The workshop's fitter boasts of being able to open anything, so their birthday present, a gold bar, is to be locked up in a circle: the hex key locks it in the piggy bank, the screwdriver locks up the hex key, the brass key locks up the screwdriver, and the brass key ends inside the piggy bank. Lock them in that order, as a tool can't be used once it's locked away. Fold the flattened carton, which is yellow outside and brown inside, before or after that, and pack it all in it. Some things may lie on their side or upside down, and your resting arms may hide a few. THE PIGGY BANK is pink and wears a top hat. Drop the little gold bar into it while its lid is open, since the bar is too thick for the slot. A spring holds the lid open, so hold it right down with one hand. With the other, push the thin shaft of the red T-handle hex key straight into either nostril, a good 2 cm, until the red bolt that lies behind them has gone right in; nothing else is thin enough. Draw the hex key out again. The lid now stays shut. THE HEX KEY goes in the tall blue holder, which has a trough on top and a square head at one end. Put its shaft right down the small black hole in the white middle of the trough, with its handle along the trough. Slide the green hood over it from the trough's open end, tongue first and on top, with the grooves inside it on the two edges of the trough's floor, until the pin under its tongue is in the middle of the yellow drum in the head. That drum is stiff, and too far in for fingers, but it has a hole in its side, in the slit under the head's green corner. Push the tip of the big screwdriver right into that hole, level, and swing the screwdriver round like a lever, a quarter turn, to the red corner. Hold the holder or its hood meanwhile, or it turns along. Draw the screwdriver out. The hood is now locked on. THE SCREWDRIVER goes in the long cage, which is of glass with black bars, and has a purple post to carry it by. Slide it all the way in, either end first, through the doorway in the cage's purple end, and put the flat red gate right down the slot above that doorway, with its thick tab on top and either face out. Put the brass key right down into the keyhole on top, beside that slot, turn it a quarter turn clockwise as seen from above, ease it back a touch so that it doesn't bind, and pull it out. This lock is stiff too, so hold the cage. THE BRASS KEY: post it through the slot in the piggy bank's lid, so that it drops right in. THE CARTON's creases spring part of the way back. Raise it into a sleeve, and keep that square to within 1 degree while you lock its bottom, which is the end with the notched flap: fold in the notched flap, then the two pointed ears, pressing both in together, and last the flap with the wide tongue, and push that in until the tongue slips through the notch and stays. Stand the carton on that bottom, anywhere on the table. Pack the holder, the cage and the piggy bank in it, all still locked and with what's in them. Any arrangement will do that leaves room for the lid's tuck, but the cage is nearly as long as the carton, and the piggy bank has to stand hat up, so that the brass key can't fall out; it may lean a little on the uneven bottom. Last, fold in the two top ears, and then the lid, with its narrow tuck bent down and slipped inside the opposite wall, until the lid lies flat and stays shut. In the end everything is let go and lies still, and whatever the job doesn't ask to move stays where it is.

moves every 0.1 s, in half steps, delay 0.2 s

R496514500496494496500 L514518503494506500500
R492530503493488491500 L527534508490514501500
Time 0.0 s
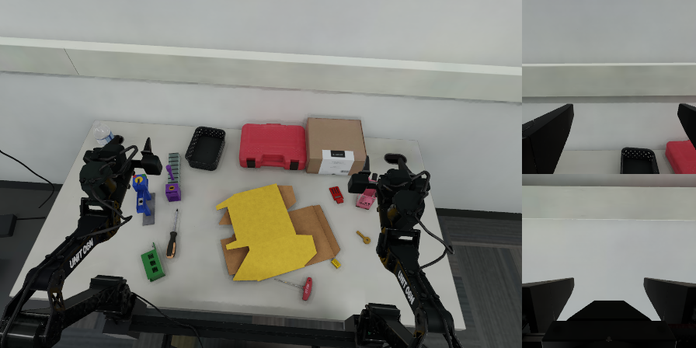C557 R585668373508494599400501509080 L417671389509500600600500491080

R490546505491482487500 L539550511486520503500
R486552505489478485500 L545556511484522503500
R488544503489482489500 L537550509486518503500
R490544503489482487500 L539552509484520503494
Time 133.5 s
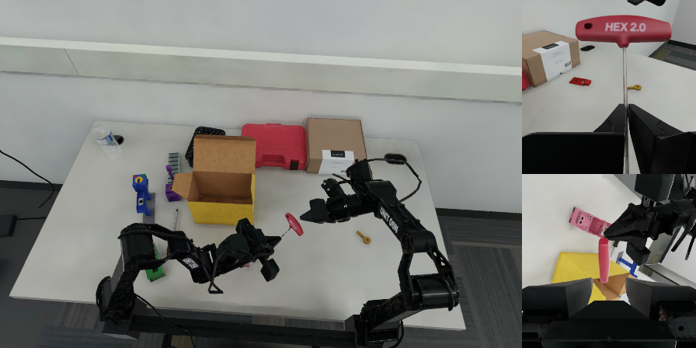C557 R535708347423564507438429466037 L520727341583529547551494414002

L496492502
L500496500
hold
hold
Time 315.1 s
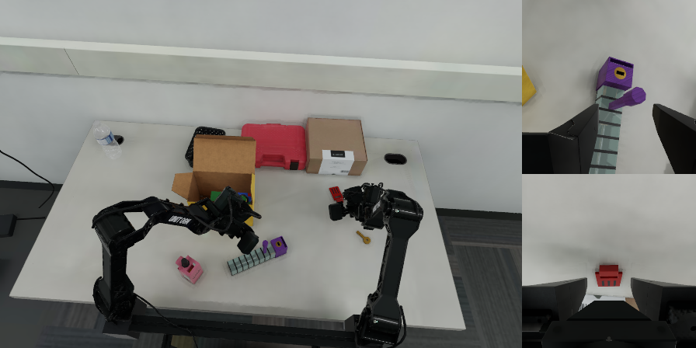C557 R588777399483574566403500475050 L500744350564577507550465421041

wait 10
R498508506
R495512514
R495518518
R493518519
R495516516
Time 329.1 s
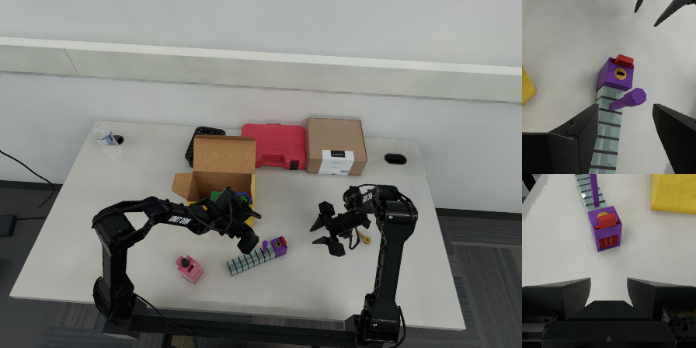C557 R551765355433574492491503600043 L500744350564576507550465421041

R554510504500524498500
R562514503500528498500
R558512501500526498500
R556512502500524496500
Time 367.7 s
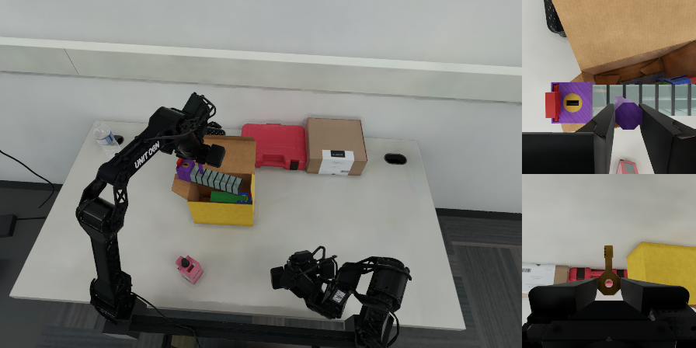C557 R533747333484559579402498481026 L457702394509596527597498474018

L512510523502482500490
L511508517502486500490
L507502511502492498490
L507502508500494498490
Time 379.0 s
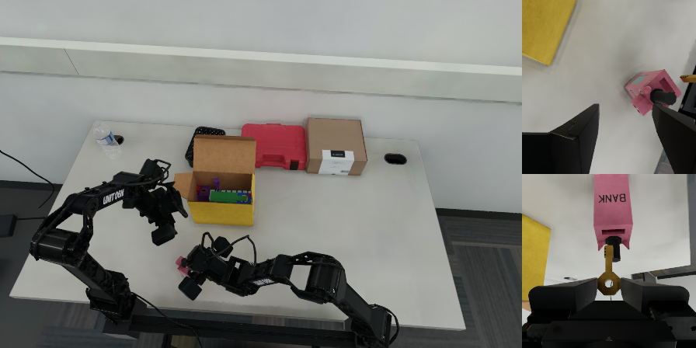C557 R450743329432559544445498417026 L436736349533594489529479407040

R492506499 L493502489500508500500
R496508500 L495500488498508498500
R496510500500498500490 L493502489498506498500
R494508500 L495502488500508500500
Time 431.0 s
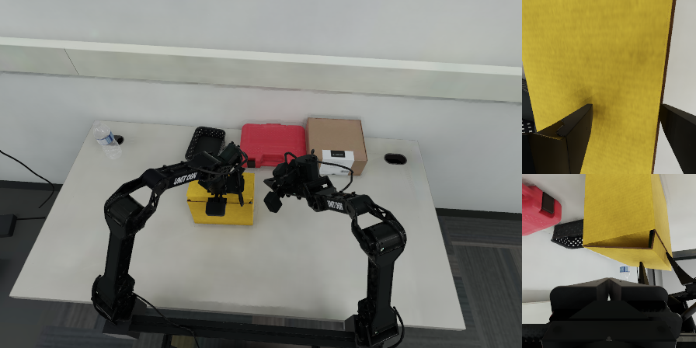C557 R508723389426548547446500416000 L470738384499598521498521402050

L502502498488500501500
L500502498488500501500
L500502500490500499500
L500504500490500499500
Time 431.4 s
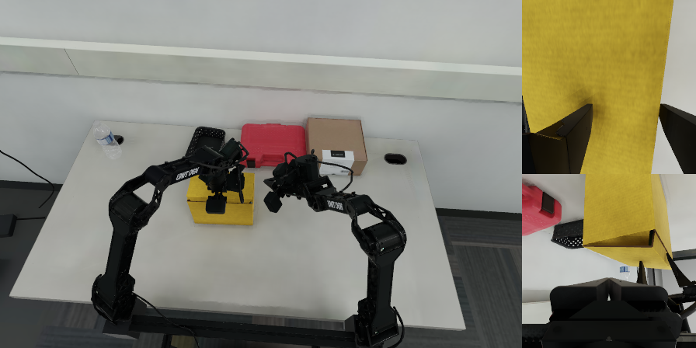C557 R508723389426548547446500416000 L470738384499599513498513401050

L500504498490500501500
L502502496494500500513
L502504494498500500513
L502508494500500500509
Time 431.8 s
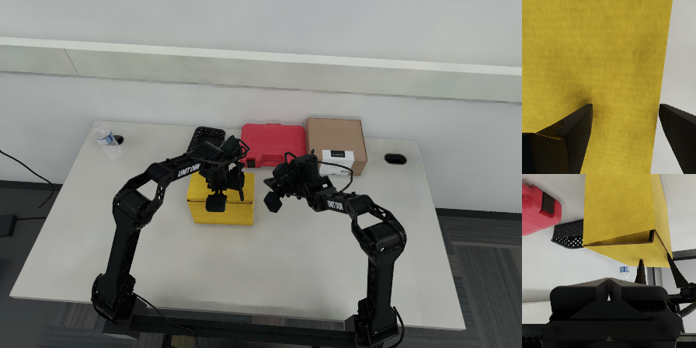C557 R508723389426548547446500416000 L469739383499600507498507400055

L502506496
L502508496
L502510498
L502510500
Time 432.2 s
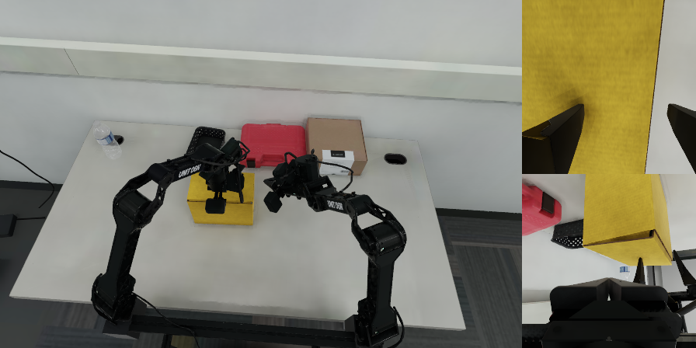C557 R508723389426548547446500416000 L469740382498600507498507400064

L500510500
L500508500
L502506500
L502506498
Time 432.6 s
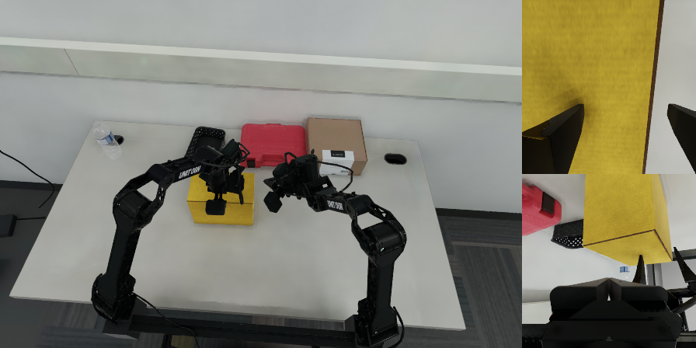C557 R508723389426548547446500416000 L469741382499600507498507400064

L500506498
L502504500
L502506498
L500506498
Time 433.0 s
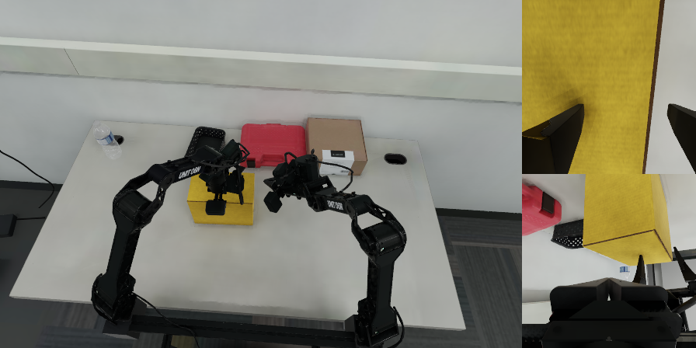C557 R508723389426548547446500416000 L469741382499600508498508400064

hold
L502506498
L502504500
L500504500
L500504500
L502506498
L502506498
L502506498
L500504500
hold
L502506498
L500506500
L502506498
L502504498
hold
L502506500
L502506498
L500504500
L500506498
L502504500
L500504500
L500506500
L502506498
L500506498
L502504498
R511496491500500500514 L502494498
R520492478500500500511 L500484498
R535486465500500500534 L498470496
R541482455500500500525 L498456498
R546480448500500500540 L483450493
R546478450502500500527 L471452482
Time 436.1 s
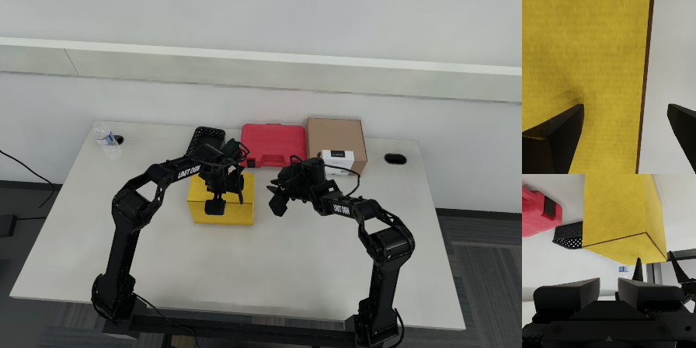C557 R514721383426548547446500416034 L469737381498600506498506400064

R539482459500500500535 L456458473500500500507
R530486470500500500522 L447462470500500500507
R518490478500498500513 L456470475502500498505
R511494487 L452472478502500498505
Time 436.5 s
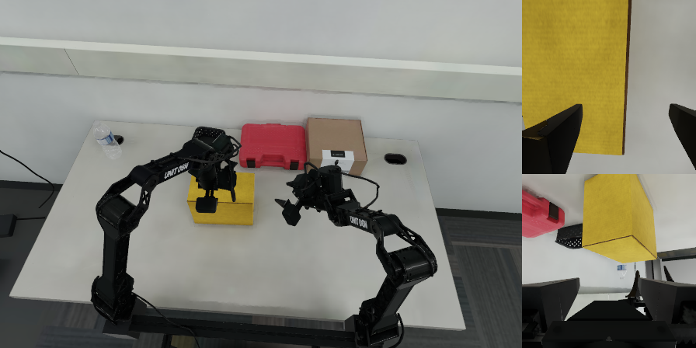C557 R522717374427548548445500416078 L461728376498600506498506400070

R506494494 L452472476500502500505
R502496494 L454472478
R502496498 L473482486
L477486488502500500505
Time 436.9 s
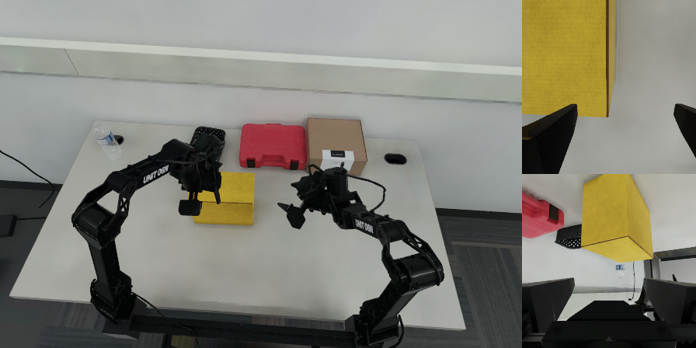C557 R524716373426548547446500416079 L451723371498600506498506400075

L479484488502500500505
L479486490
L483488491
L486490495
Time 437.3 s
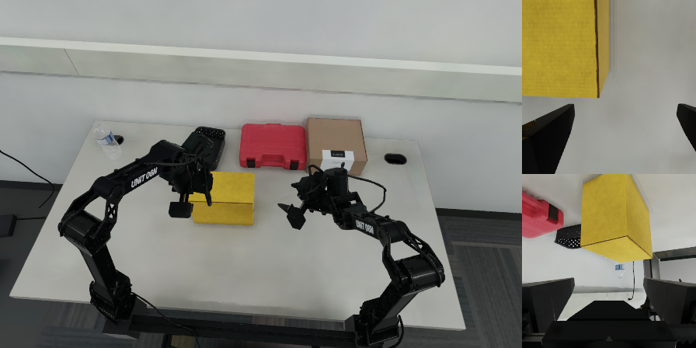C557 R523716372426548547446500416079 L447720369499600506498506400079

L488492495
L494492498
L494494498
L492494499
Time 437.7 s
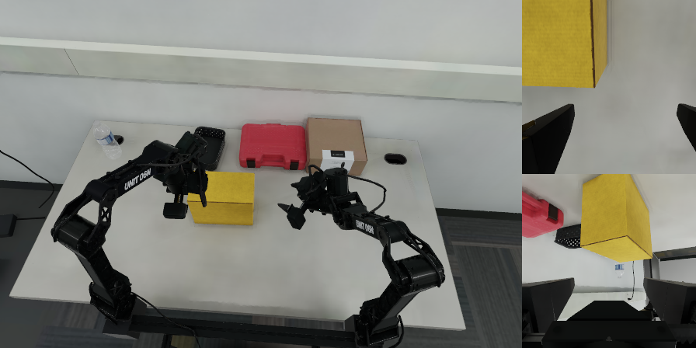C557 R523716372426548547446500416079 L444719367498600506498506400079

L492494497
L492494497
L496496498
hold
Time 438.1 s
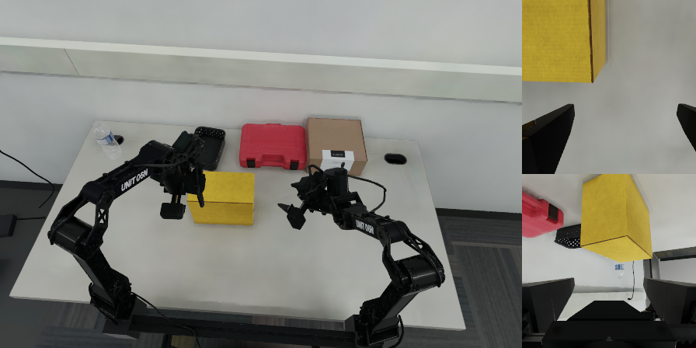C557 R523716372426548547446500416079 L443718367498600506498506400079

hold
hold
hold
hold
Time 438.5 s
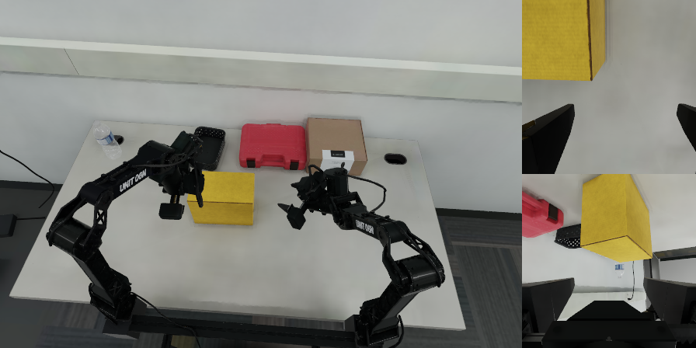C557 R523716372426548547446500416079 L443718367498600506498506400079

hold
hold
hold
hold
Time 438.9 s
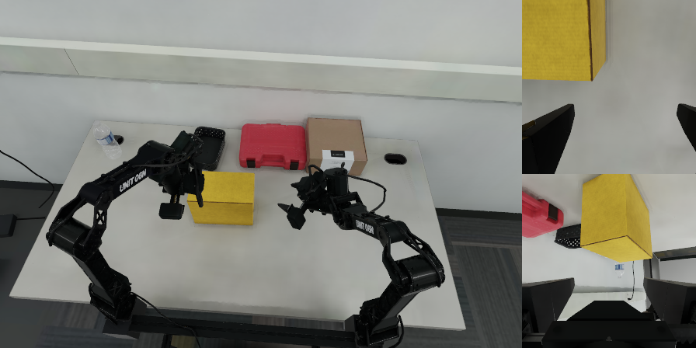C557 R523716372426548547446500416079 L443718367499600507498507400079

hold
hold
hold
hold
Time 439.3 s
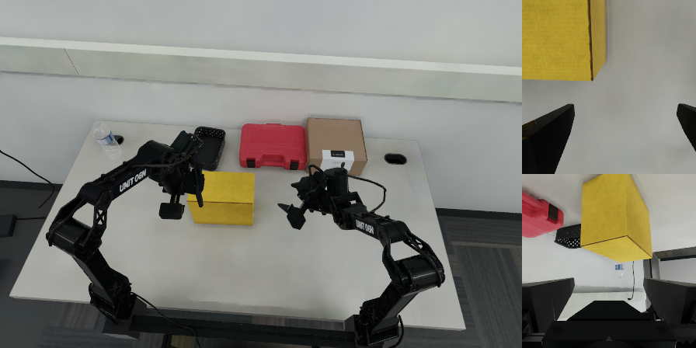C557 R523716372426548547446500416079 L443718367499600507498507400079

hold
hold
hold
hold
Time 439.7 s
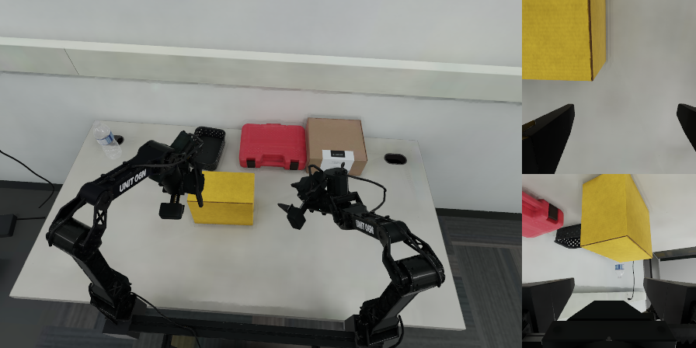C557 R523716372426548547446500416079 L443718367499600507498507400079

done
